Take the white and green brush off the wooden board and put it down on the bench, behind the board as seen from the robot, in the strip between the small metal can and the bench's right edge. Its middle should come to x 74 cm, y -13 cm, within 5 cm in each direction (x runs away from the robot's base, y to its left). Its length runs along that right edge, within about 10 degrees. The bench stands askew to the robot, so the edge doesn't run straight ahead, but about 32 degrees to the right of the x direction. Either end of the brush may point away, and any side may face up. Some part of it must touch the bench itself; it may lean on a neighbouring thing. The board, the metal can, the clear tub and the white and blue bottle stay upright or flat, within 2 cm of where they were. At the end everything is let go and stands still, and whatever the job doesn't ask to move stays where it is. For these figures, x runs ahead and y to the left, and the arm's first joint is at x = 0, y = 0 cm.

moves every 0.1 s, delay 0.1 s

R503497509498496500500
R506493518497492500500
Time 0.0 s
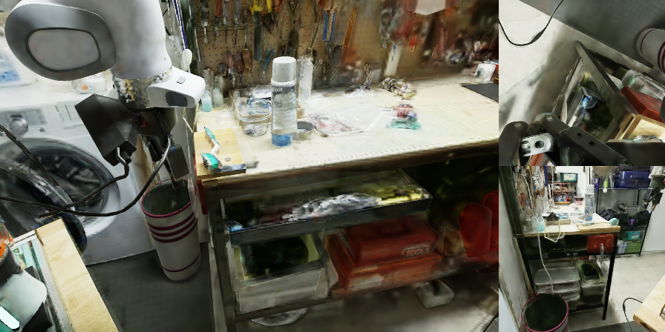C534 R459583366497598518439484577087e357476314

R511490531494486500500
R516488540492482500500
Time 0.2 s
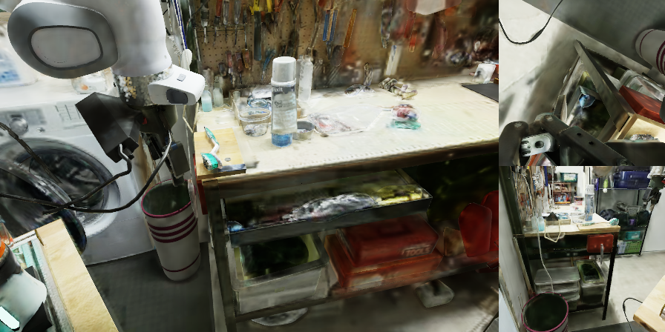C534 R459582369497598518436484575087e358476314

R517490537491482500500
R519493539490481501500
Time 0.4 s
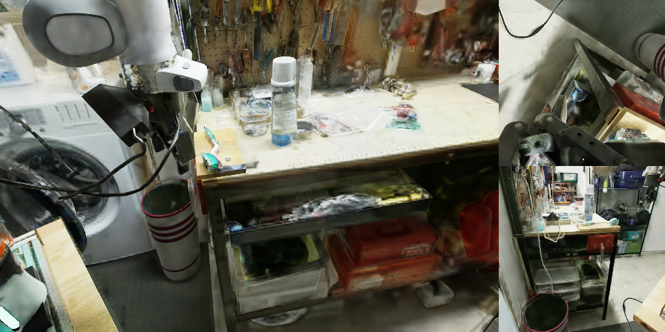C534 R460580375497599515430487570087e361475316

R521495539490480501500
R520496535491481502500
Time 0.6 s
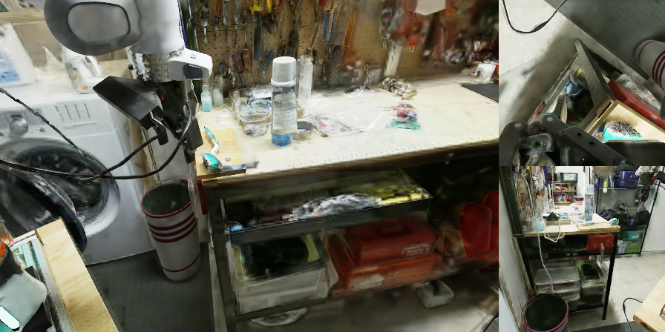C534 R461579379496599512426489566087e364474318

R521498537490480501500
R522499539490480501500
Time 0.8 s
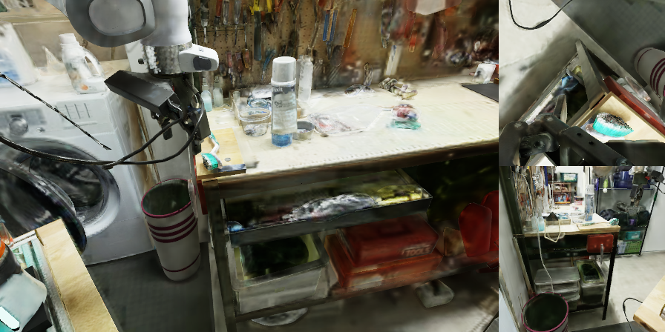C534 R463579387495600507419492558087e370473323

R521500537490481501500
R521502539490481501500
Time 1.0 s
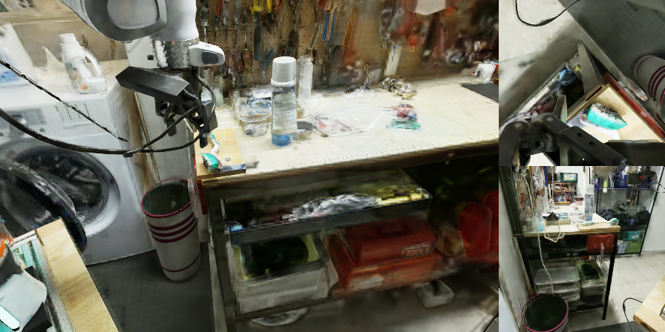C534 R465579392495600503414494550087e374473328

R522505541490480501500
R521506537491482501500
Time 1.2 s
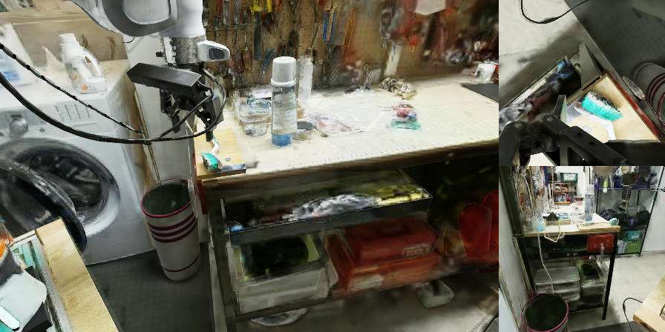C534 R467579398495600499410496543087e379473333

R520510536491482501500
R519512532491483501500
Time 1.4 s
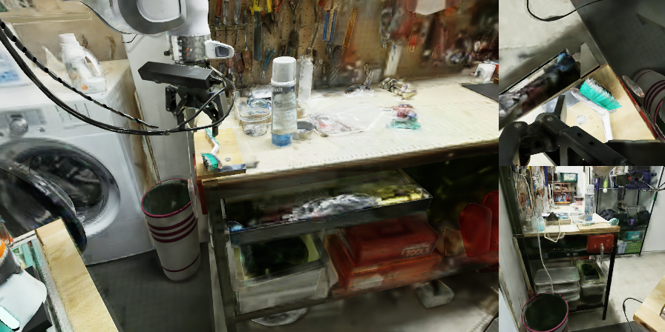C534 R469580404496600495406498535087e383474338

R517512528492485501500
R516510524493487501500
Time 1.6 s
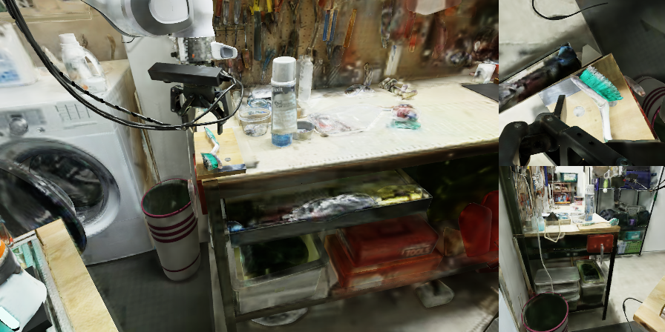C534 R470582407496600493404499529087e386474341

R513506517494490501500
R512505512495491501500
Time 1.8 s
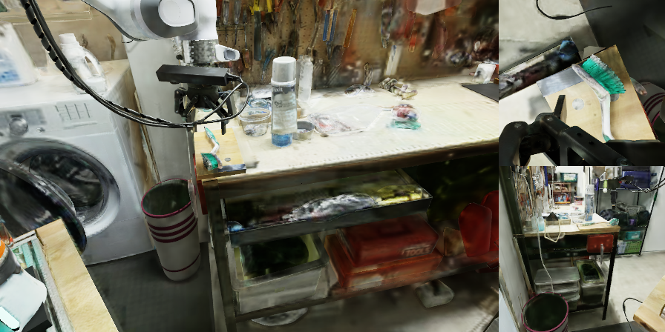C534 R472585412497599489403499522087e389476346

R510505509495492500500
R508505507496493500500
